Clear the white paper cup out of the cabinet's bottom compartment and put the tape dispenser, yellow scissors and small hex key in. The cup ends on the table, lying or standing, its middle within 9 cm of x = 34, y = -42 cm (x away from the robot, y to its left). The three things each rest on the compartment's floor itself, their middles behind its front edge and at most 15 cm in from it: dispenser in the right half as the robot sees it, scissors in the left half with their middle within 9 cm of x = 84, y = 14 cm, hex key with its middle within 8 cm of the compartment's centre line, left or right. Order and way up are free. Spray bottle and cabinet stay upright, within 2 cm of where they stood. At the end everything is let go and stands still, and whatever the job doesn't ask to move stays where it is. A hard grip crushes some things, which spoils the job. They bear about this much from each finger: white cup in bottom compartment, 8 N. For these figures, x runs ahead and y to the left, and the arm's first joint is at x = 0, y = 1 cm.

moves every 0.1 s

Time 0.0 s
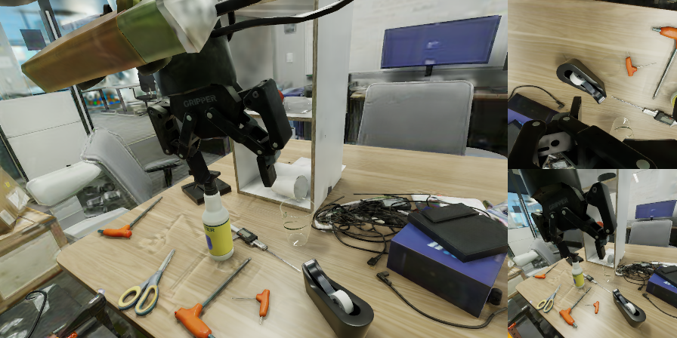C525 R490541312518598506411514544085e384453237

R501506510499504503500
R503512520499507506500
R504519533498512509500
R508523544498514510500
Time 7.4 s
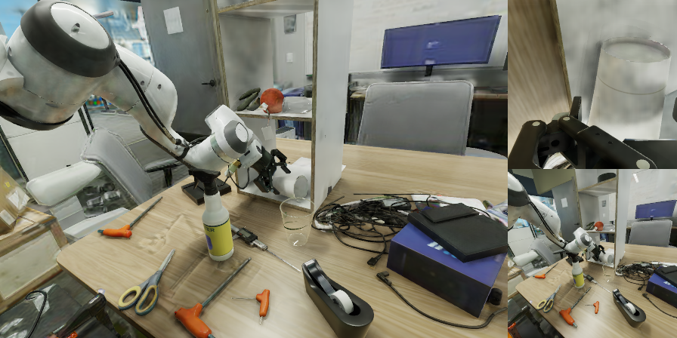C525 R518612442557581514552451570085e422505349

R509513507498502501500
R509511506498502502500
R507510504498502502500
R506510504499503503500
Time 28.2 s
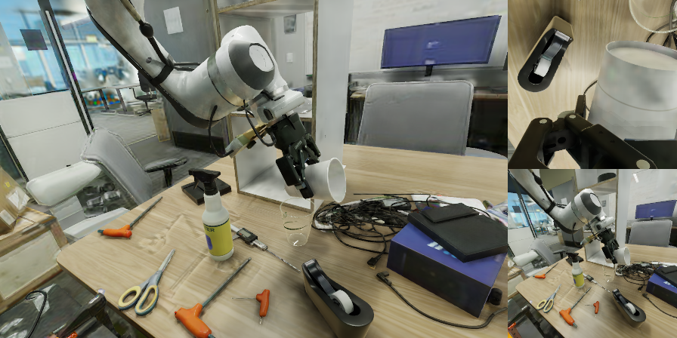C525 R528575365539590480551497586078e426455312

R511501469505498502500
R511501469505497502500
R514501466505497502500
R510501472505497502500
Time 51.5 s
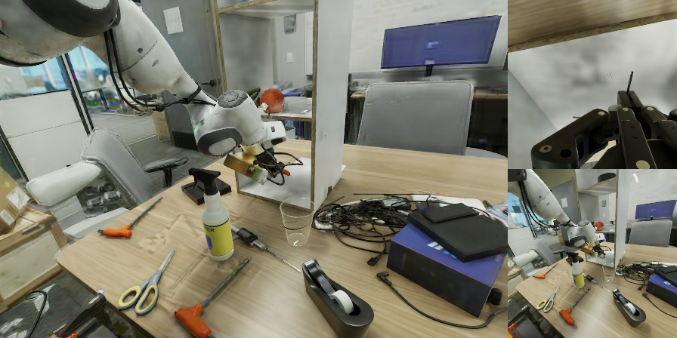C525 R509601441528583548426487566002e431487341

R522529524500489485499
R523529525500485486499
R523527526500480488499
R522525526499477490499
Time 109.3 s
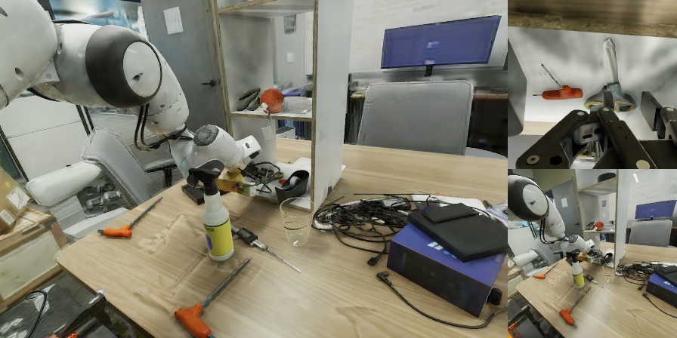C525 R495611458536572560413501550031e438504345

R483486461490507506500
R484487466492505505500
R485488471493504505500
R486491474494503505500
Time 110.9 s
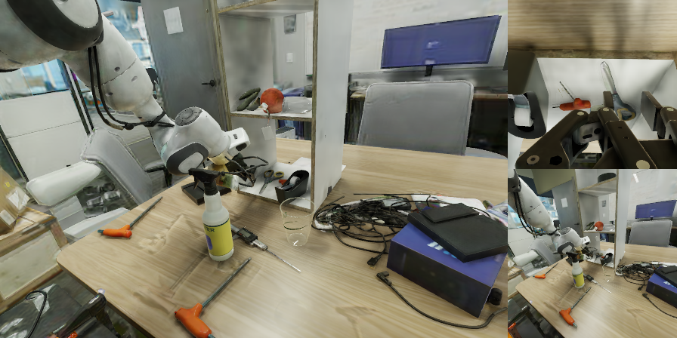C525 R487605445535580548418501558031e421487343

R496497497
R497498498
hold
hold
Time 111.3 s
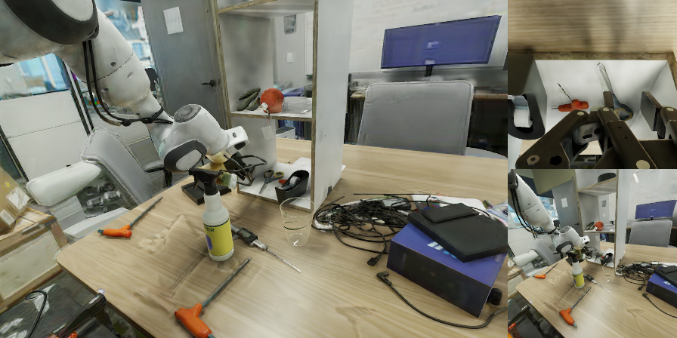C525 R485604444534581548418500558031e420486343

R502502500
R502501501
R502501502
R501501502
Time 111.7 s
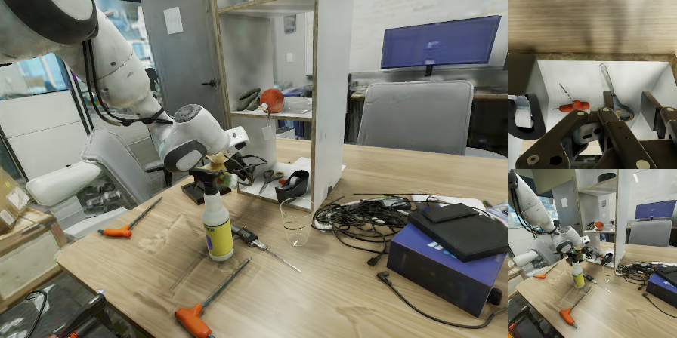C525 R486604444534581548418501557031e420486343

R501501502
R501501502
R501501502
R501501502
R501501502
R501501502
R501501502
R501501502
R501501502
R501501502
R501501502
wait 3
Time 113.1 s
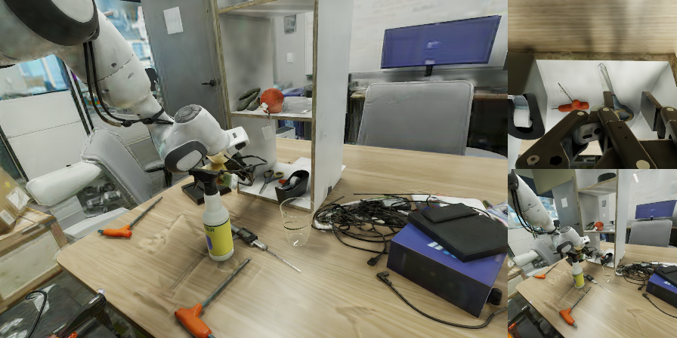C525 R486604444534581548418501557031e420486343

hold
hold
hold
hold
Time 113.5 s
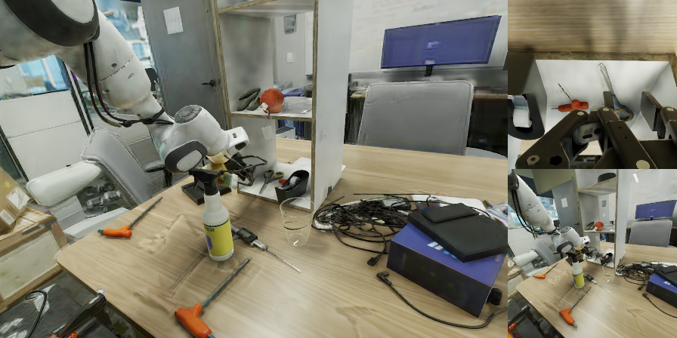C525 R486604444534581548418501557031e420486343

hold
hold
hold
hold
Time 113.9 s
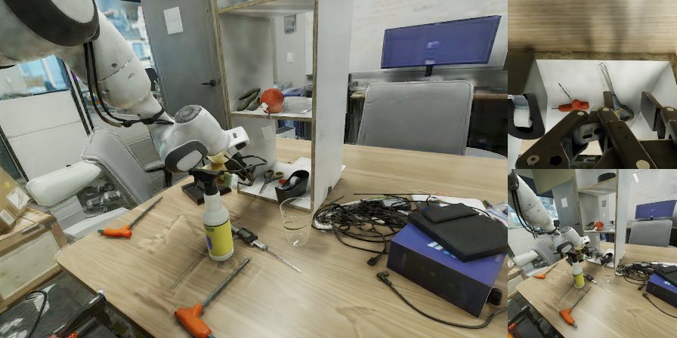C525 R486604444534581548418501557031e420486343

hold
hold
hold
hold
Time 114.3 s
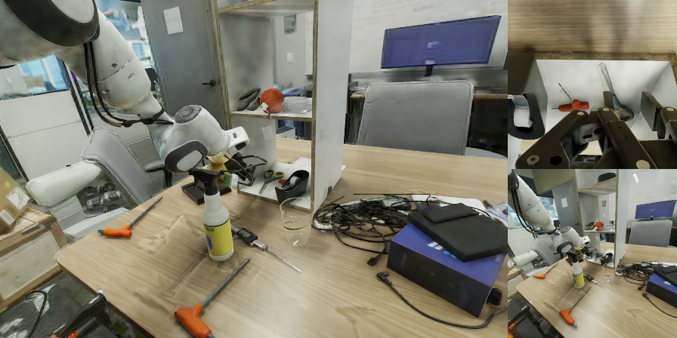C525 R486604444534581548418501557031e420486343

done
